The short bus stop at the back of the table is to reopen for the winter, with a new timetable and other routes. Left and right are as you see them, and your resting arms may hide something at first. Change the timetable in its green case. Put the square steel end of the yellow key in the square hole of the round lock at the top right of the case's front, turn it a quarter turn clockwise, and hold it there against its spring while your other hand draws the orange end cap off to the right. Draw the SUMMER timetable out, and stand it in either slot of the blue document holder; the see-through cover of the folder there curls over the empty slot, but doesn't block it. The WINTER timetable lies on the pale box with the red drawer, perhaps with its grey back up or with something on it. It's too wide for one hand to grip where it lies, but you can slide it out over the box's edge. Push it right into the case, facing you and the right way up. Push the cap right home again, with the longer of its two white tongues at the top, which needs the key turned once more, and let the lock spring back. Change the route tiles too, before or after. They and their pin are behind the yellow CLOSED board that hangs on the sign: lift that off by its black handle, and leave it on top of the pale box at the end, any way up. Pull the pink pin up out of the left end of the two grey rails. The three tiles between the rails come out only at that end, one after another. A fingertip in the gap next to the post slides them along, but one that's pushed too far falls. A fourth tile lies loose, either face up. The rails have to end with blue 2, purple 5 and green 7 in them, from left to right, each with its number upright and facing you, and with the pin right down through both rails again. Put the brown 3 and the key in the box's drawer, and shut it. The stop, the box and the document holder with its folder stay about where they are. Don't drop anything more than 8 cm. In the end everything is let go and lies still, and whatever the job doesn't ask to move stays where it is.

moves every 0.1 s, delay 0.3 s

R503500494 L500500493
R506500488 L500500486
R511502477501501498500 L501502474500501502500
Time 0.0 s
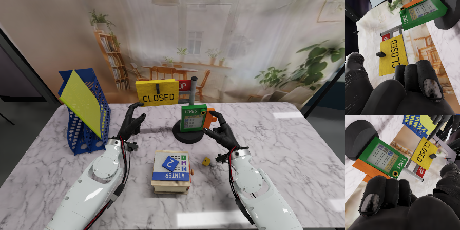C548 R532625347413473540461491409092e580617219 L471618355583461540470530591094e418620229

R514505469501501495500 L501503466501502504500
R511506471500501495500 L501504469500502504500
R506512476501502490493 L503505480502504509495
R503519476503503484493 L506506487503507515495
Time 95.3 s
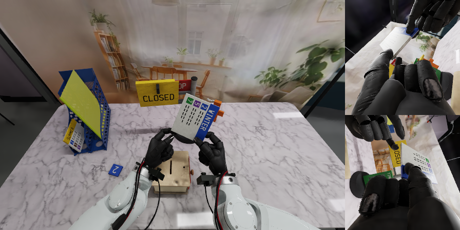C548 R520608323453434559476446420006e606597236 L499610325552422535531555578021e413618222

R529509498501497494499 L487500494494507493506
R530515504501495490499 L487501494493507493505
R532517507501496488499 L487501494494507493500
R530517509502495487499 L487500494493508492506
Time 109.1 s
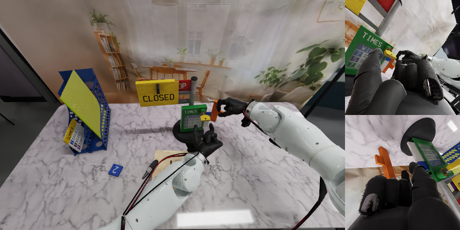C548 R556638381415552505493499400020e600585269 L534628351484487598599504516052e451621242

R521513510498517496500 L499499505
R519514516500516496500
R514515517501514496500
R510511513501511497500
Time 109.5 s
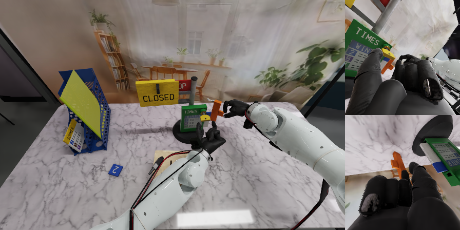C548 R565643383421558521471495404020e601585267 L536628355483487598598504517052e455620245

R508509511500509498500
R507509510500508498500
R506507510501507498500
R504505509501505499500
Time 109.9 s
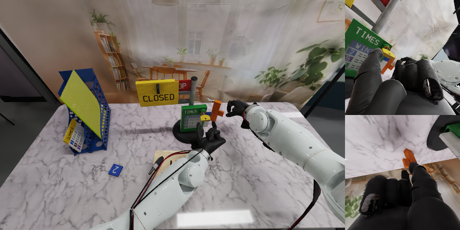C548 R571648389429562535454497411020e598588269 L536628355483487598598504517052e455620245

R503505507501504499500
R500504505501502499507
R496504504500501500507
R494504505500501500505
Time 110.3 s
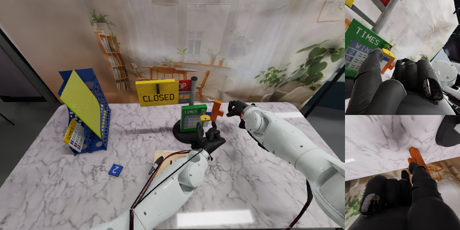C548 R574651393434563542446499416020e594589271 L536628355483487598598504517052e455620245

R494504505
R496503503
R498501502 Le496500504
R499499501 Le496500504
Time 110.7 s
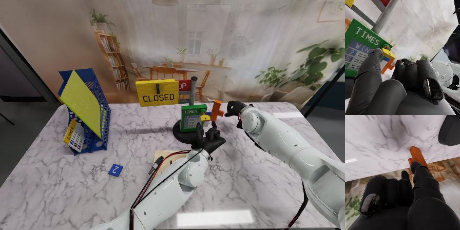C548 R573653394435563543445500417026e592590273 L536628355483487598598504517052e455620245

R498499501
R498499501
R498499501
R498499501
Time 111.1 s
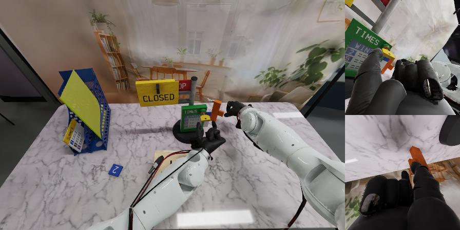C548 R573653395435563543444500417026e591590273 L536628355484487598599503517052e455620246

hold
hold
hold
hold
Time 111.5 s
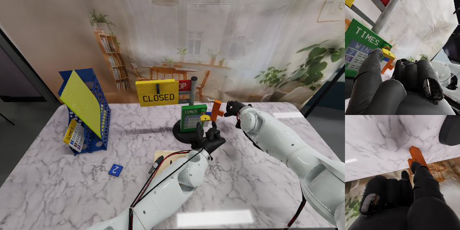C548 R572653395435563543444500417026e591590273 L536628355484487598598503517052e454620246

R498502502500499500500 L499500503
R495505505500498500500 L499501507
R493507507500497500496 L499502510
R494507506500497500500 L498501511
R497506505 L498500510
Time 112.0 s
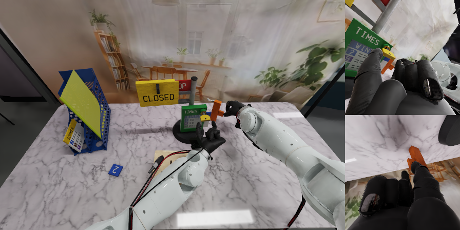C548 R571654395435563542445500416026e589590274 L536629356484487598598504517052e454619246

R498506505500499500500 L499500509
R497504504500498500500 L499500507
R498504504 L499500506
R498504504500499499500 L499500507
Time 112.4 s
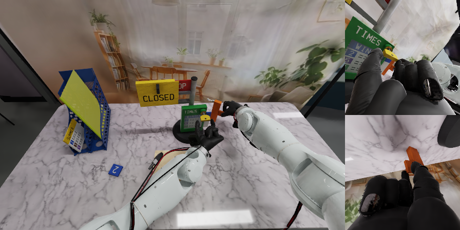C548 R569656398433563540448500414026e585591278 L535630359484487598598504517052e455618249

R496504504500498500500 L499500507
R499503502 L499499505
R502501501 L500499502
R502500500499501499475 L500499500501500500460
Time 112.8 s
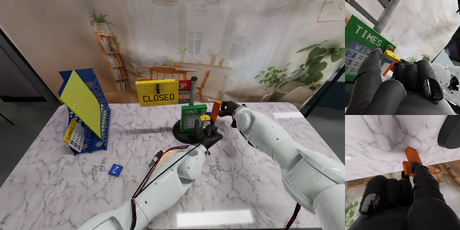C548 R567658399432563538451500413026e581590280 L535630362484487598598504517052e456618251

R500500500499500499475 L500499500501500500460
L500499500500500500462
L501499500500500499462
L501499500500500499462
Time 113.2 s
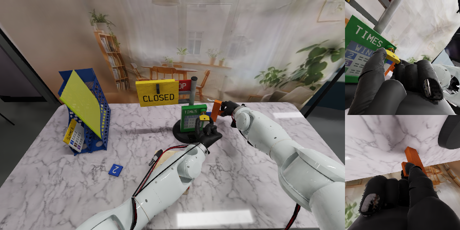C548 R567658400432563538451500413008e579590281 L534630362483487598598504517041e456617251

hold
hold
hold
hold
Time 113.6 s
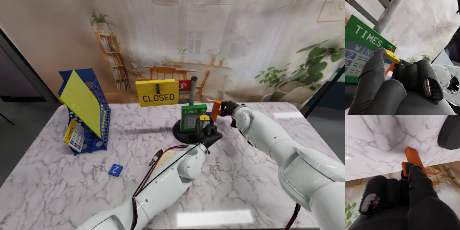C548 R567658400432563537452500413008e579590281 L535630362483487598598504517041e456617251

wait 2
R500494500 L500498500500501502490
R500489500 L500496501500501504490
R499481494501496501497 L501495501500500510490
R498476488501492501497 L501495500499500514490
R499483479501487501497 L501495500499500516490
R496491474501484501497 L502496500500500517490
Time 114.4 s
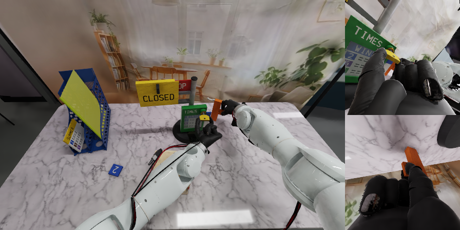C548 R567655399432564537452500412008e583589280 L534630363484487598598508517041e455617252

R498500482499490500497 L502496500500501511490
R498501485499489500497 L502496500500501511490
R495499484500485500497 L502497500500500514490
R502499489500490500497 L502496500500500511490
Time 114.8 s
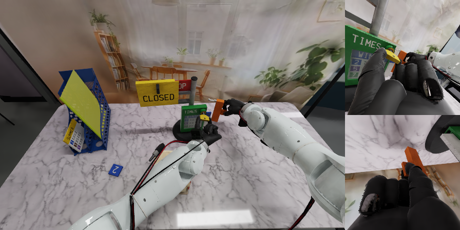C548 R567649392427563526467500406008e593587274 L535630363487487598594529516041e453617254

R502499491500490500497 L502497500500501512490
R498499491500486500497 L502497500500501515490
R499500494500490500497 L502497501500501510490
R499499496501492500497 L502497501500500510490
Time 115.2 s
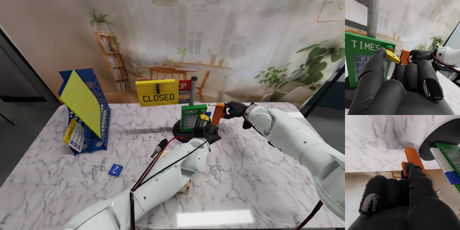C548 R566649386423563512484500401008e595586273 L535630363489487599588545516041e452615257

R498499494501490500497 L501498500500500514490
R499499496500492500497 L501498500500500512490
R500499498500495500497 L502498500499501513490
R499499498500495500497 L501499501499501517490
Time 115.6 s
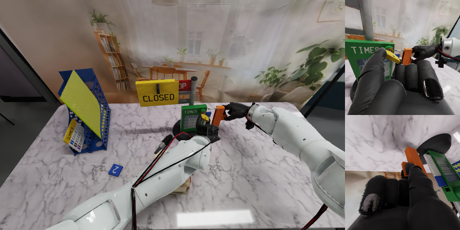C548 R565649383422563500500500400008e593585276 L535630363492487599579559514041e451613262

L502499501499500519490e507488515
L502499501499500519490e510487514
L502499500499500518490
L502500500499500518490
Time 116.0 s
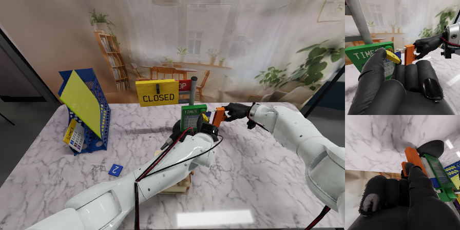C548 R564649382423563493508499400008e590584279 L535630363495488599565575512041e452609268

L502500500499500519490
L501500501499501519490
L501500501499501519490
L501500501499500519490
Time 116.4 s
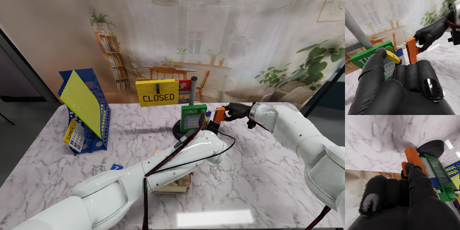C548 R565649382423563493508500400008e590584279 L536630363497490599546588510041e455604273

L501500500499500519490
L501500500499500519490
L501501501499500517490
L501501501499500516490
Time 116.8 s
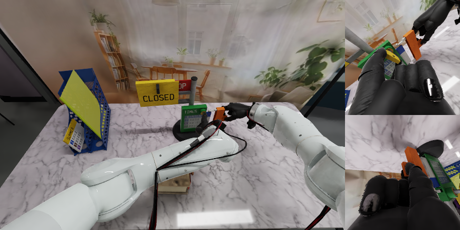C548 R564649382423563493508500400008e590584279 L536631363500493600518598507041e462596278

L500500501499501512490
L500500500499500508490
L499500500500500504490
hold
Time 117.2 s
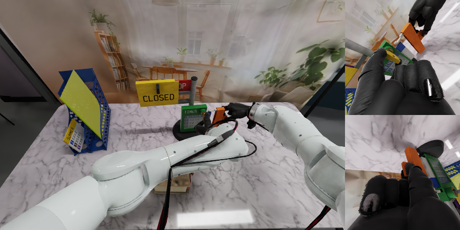C548 R564649382423563493508500400008e590584279 L536631363501496600496600504041e469590279

hold
hold
hold
R497500501
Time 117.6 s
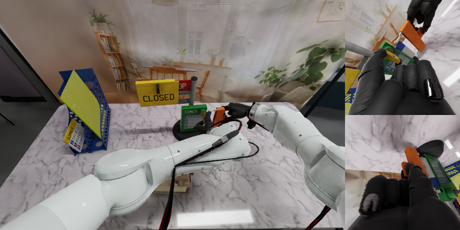C548 R564649382423563493509500400008e590584279 L536631363502496600491600504041e471589280

R494500501500501501497
R493500501
R492501499
R494501498
R494501498
R493501498
R492501499
